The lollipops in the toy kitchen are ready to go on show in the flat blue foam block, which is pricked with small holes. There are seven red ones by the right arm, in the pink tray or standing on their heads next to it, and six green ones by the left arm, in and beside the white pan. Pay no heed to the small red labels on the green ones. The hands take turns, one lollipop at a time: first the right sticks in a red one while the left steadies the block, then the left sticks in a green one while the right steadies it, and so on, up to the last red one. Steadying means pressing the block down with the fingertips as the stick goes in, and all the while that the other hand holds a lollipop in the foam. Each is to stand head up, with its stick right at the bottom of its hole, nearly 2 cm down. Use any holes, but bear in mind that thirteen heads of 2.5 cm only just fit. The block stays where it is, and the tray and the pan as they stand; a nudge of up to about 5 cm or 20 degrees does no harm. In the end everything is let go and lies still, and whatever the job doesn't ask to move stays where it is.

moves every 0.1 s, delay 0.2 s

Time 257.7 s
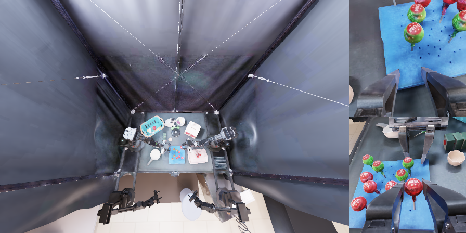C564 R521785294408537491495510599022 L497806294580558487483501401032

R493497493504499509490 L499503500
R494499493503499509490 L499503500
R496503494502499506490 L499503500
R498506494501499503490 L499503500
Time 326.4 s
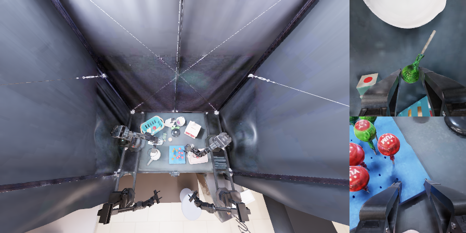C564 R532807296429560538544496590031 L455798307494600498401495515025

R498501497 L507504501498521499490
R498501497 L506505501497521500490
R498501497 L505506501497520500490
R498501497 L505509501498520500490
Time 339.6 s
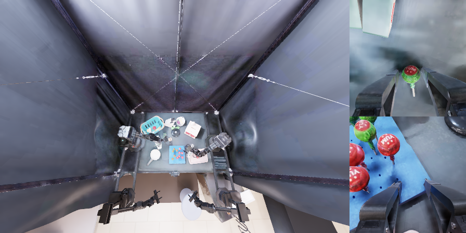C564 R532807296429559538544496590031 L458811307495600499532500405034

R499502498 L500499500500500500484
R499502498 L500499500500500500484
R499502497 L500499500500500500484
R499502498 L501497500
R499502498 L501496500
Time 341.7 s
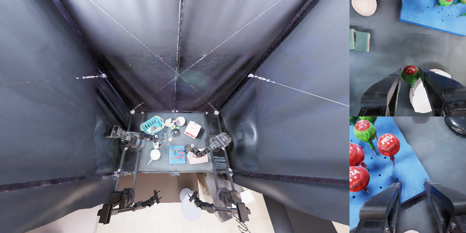C564 R532807296429559538544496590031 L470787299548586483518471406026

R499502498 L525495481501502477490
R499502497 L526494480502502478490
R499502497 L526496479505502479490
R499502498 L526496479507502479490
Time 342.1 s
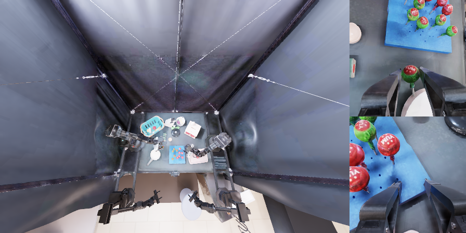C564 R532807296429559538544496590031 L478786294570570482508468406026

R499502498 L526496480510500480490
R499502497 L525497480511498481490
R499502497 L524498482512496482490
R499502498 L525495482513496482490
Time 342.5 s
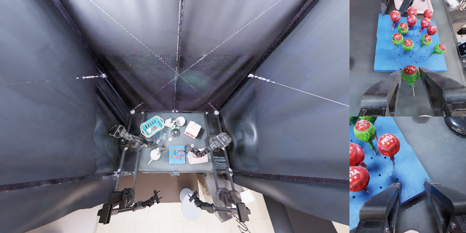C564 R532807296429559538544496590031 L486785287584553488500479402026

R499502498 L525492482514495482490
R499502497 L522493483513495484490
R499502497 L516493486509496488490
R499502498 L514493488507497490490
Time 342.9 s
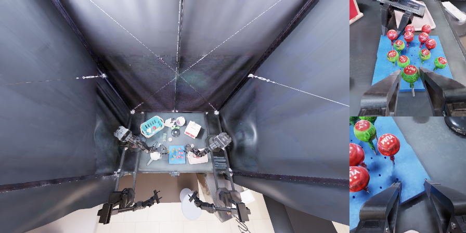C564 R532807296429559538544496590031 L493785282593537501503496400026

R499502498 L513493489507496490490
R499502497 L512495489507497491490
R499502497 L510496488506498492490
R499502498 L509497490505498493490
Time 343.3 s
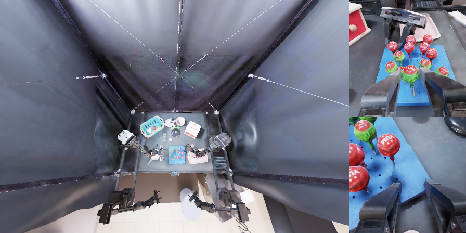C564 R532807296429559538544496590031 L497785280596527509507506400026

R499502498 L507497491503498495490
R499502497 L504500493501499496490
R499502498 L503502494
R499502498 L502501495
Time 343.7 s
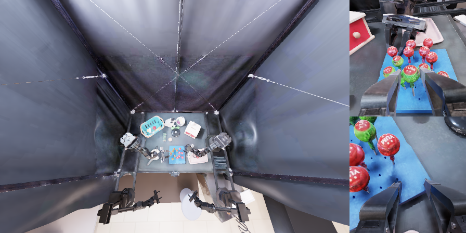C564 R532807296429559538544496590031 L499786279597523513511511401026

R499502497 L502498494
R499502497 L502497494
R499502498 L502497494
R499502498 L502496494
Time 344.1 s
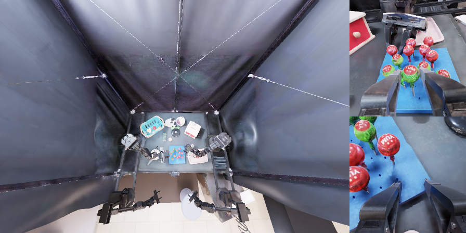C564 R532807296429559538544496590031 L499787279597522513511511401026

R499502497 L502495494
R499502497 L502495494
R499502498 L502495494
R499502498 L502495494
R499502497 L502495494
R499502497 L502495494
R499502498 L502495494
R499502498 L501496495
R499502497 L501496495
R499502497 L501496495
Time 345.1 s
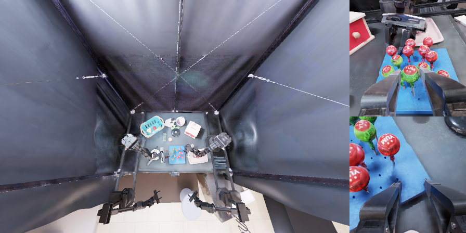C564 R532807296429559538544496590031 L499787279597521513511511401026

R499502498 L501496495
R499502497 L501496495
R499502497 L501498497
R499502498 L501498498
R499502498 L501498498
R499502497 L501498497
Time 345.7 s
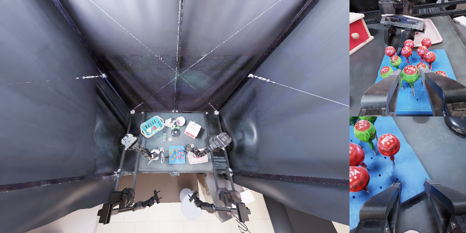C564 R532807296429559538544496589031 L499786278597521513511510401026

R499502497 L501498498
R499501497 L501498498
R499502498 L501498498
R499502498 L501498498
R499502497 L501498498
R499502497 L500501498
R499502498 L500504498
R499501497 L499508498
R499502497 L498509498
R499502498 L498507498
R499502497 L498506499
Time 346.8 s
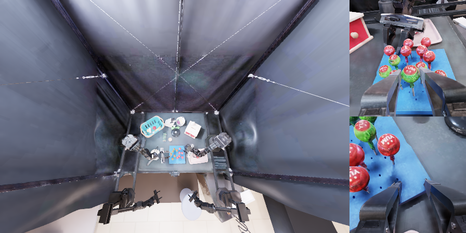C564 R532807296429559538544496589031 L499788278597520513511510401026

R499502497 L499506499
R499501497 L499504500
R499502497 L499503500
R499502497
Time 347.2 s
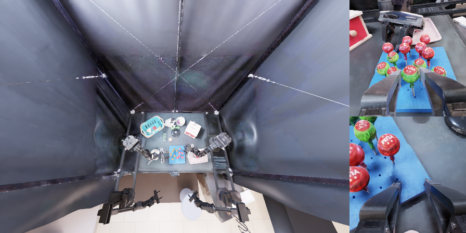C564 R532807296429559538544496589031 L499790277597520512511510401026

R499502497
R499502498
R499502497 L499502500
R499501497
R499501497
R499502498
R499502498
R499502497
R499502497 L499499500
R499502497 L499502500
R499501497 L499505501
R499501497 L499507501
R499502497 L499507501
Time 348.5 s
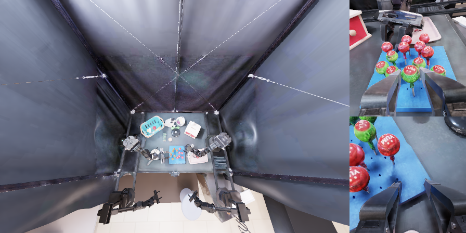C564 R532807296429559538544496589031 L498790277597520512511509401026

R499502498 L499507501
R499501497 L499508501
R499502497 L499510501
R499502497 L499512501
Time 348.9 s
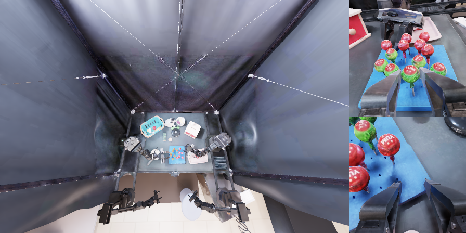C564 R532807296429559538544496589031 L499792277597519512510509401026

R499502497 L498513501
R499502497 L499510501
R499502497 L499509501
R500502498 L499508500
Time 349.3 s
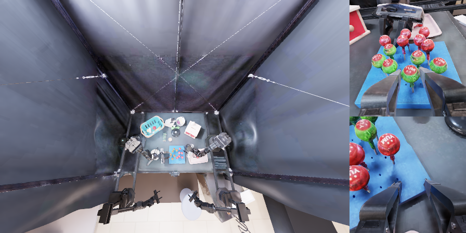C564 R532807296429559538544497590031 L498795277597520512510510401026

R500501498 L500508500
R500501498 L500510500
R500501498 L500500500500500500490
R500501498 L500500500
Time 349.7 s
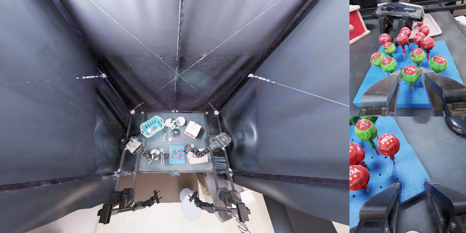C564 R532807296429559538544497590031 L498796277598518512511510401026

R499501498
R499501498
R500501498 L500501501500500500514
R500501498 L500501500500500500506
R500501498
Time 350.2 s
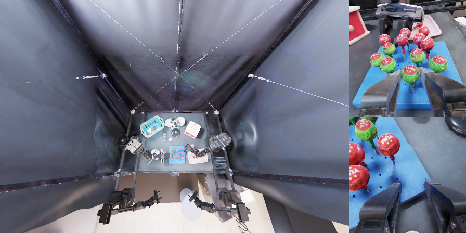C564 R532807296429559538544497590031 L498796277598518512510510401028

R500501498
R499501498
R499501498
R500501498
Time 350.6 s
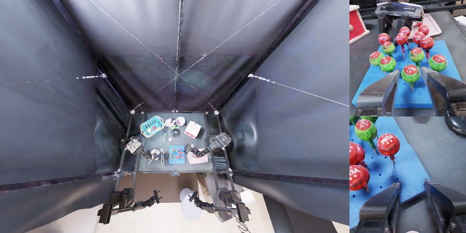C564 R532807296429559538544497590031 L498796277598518512510510401032

R500501498 L494498500
R500501498 L488497499
R501496497 L480497502499500503500
R502490496 L476496505498500506500
R506482495498497499500 L482499516496501513500
R507473493498495500500 L490504525494501518500
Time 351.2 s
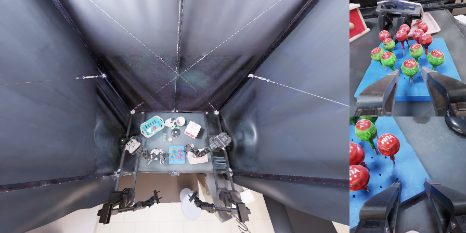C564 R532807296430561538545496589031 L493796277597521512510509401032

R510476490499487499519 L502509534494501522500
R512484488499481498519 L510513539495501523500
R513490488500478498511 L513517537496502521500
R513492490500477498500 L513518532497504519500
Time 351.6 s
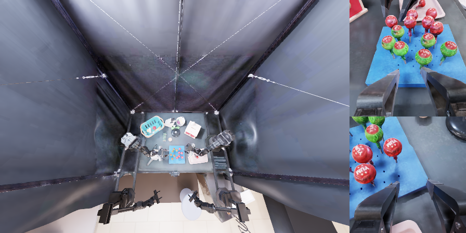C564 R536800292427564525530497595048 L493800288588548507507503400032

R513493491501477498500 L510513518498503511500
R514493491502476497500 L506509508499502504500
R514493491503476498500 L503506499
R515494491503477498500 L502507498
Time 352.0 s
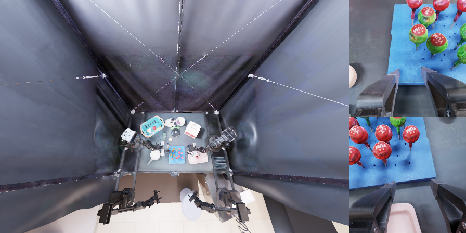C564 R540799289426567507506496600049 L496805294581559504505501400032

R515495491504477498500 L502504499
R515495491505477498500 L501504500
R515495491506477498500 L500504500
R516496491506478497500 L499504500
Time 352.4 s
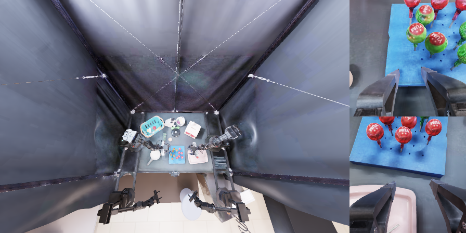C564 R546798286430570487474492596049 L496806294582558503503501400032

R515496492506478497500 L499504500
R515496492506479497500 L500504500
R514496492508479497500 L499504500
R514496492509478498500 L499504500
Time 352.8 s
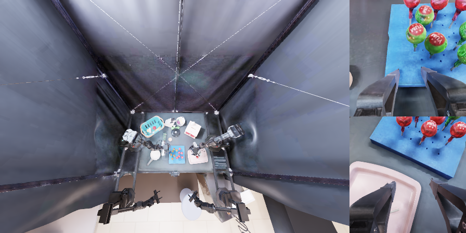C564 R551797283436573475452488587049 L497806294582558503503501400032

R512495493510478498500 L499504500
R510492493509479499500 L499504500
R508492493509479499500 L499504500
R508492492509479499500 L499504500
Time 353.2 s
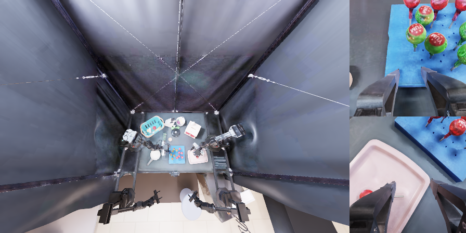C564 R557797280448579468430482569049 L497806294582558503503501400032

R507493493509480498500 L499504500
R507492493509480498500 L499504500
R508493492509479498500 L499504500
R508493492509479498500 L499504500
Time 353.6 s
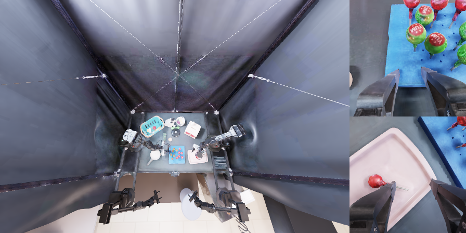C564 R561796279460585465415479547049 L497806294582558503503501400032

R508494491510479497500 L499504500
R508494491510479497500 L499504500
R508496491510478497500 L499504500
R507495492510479497500 L499504500
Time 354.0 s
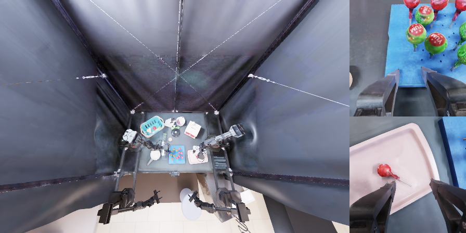C564 R565795277472590467405478522049 L497806294582558503503501400032

R507496492510479497500 L499504500
R508496492511479497500 L499504500
R508496491511479497500 L499504500
R508496491511479496500 L499504500
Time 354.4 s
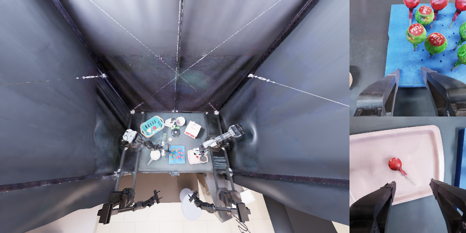C564 R569794276485596475402482492049 L497806294582558503503501400032

R507496492511479496500 L499504500
R507496492511479497500 L499504500
R507496493511479497500 L499504500
R507496492511479497500 L499504500
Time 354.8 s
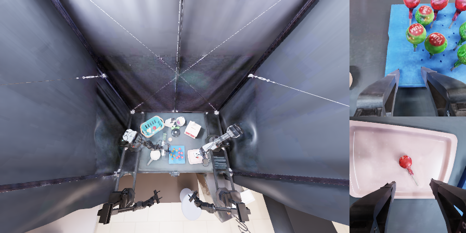C564 R571794274493599484405489470049 L497806294582558503503501400032

R506496493510481497500 L499504500
R506497493510483497500 L499504500
R504500494507487498500 L499504500
R502503495505490499500 L499504500
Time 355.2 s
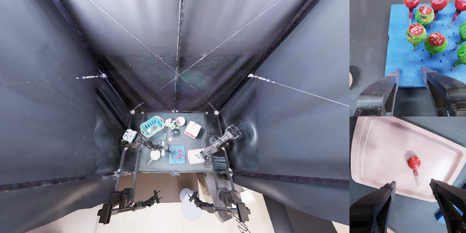C564 R574794273500600497414498449049 L497806294582558503503501400032

R501503496503494500500 L499504500
R500503496501496500500 L499504500
R500505496 L499504500
R499504496 L499504500
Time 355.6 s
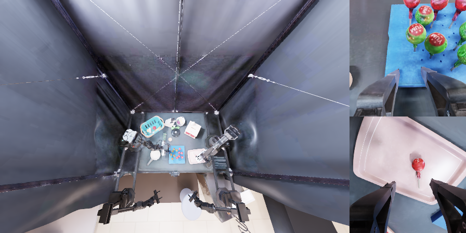C564 R575795273501600502418502442049 L497806294582558503503501400032

R500503497 L499504500
R501502498 L499504500
R502501498 L499504500
R502501498 L499504500
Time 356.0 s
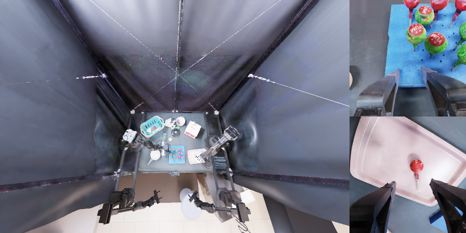C564 R574796272501600501419501442049 L497806294582558503503501400032

R502501498 L499504500
R502500498 L499504500
R502500498 L499504500
R502500498 L499504500
R502500498 L499504500
R502500498 L499504500
R502500498 L499504500
L499504500
L499504500
L499504500
L499504500
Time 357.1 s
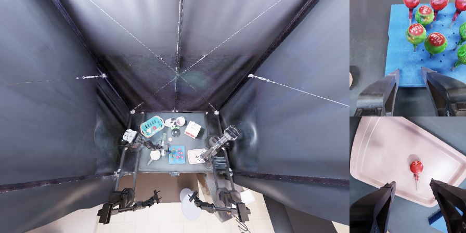C564 R575796272501600501419501441049 L497806294582558503503501400032

R499505499501501501484 L499504500
R498509498502501501484 L499504500
R496518498503501502490 L499504500
R494522497503501502500 L499504500
R496518498 L499504500
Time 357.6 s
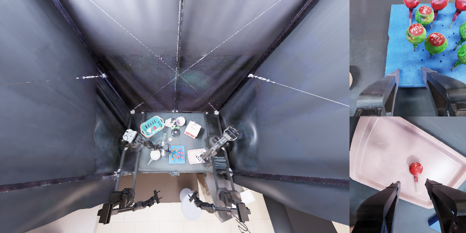C564 R574799271500600503419502441034 L497806294582558503503501400032

R498516500 L499504500
R498514501501501501500 L499504500
R498514501 L499504500
R498512501 L499504500
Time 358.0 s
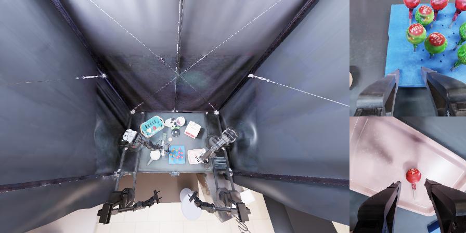C564 R573805271499600505419502442034 L497806294582557503503501400032

R499511501 L499504500
R500507501 L499504500
R500507501 L499504500
R499508501 L499504500
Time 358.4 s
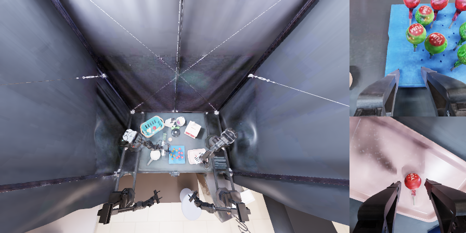C564 R573808271498600505419501442034 L497806294582557503503501400032

R499506501 L499504500
R499505501 L499504500
R500505502 L499504500
R500503502 L499504500
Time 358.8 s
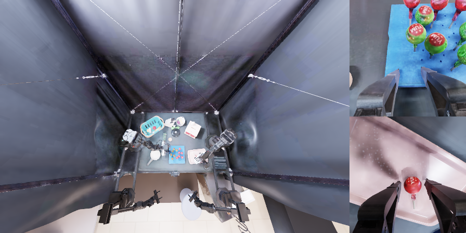C564 R573810271498600505419501441034 L497806294582557503503501400032

R500502502 L499504500
R500501502 L499504500
L499504500
L499504500
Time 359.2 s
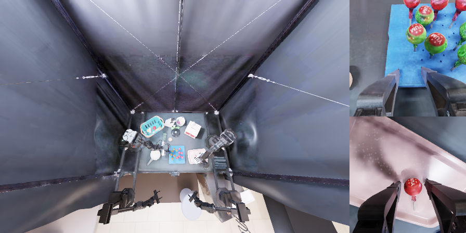C564 R573811271498600505419501442034 L497806294582557503503501400032

L499504500
L499504500
L499504500
R500500501501500500475 L499504500
R500500501501500500475 L499504500
R500500500500500500486 L499504500
R500500500500500500487 L499504500
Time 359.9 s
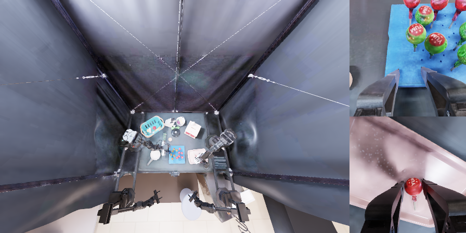C564 R573811271498600506419501442022 L497806294582557503503501400032

R500500500500500500487 L499504500
L499504500
R501499500 L499504500
R501497500 L499504500
R500488499 L499504500
R500481498 L499504500
R496472497496504504490 L499504500
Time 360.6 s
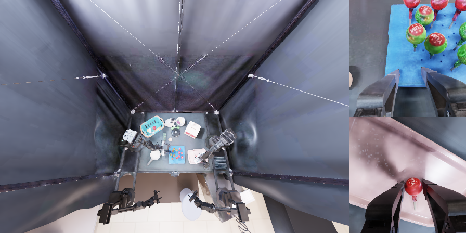C564 R574810272499600507418503442022 L497806294582557503503501400032

R492467497494507507490 L499504500
R488473498490511510490 L499504500
R485481501489515511490 L499504500
R483488504488517512490 L499504500
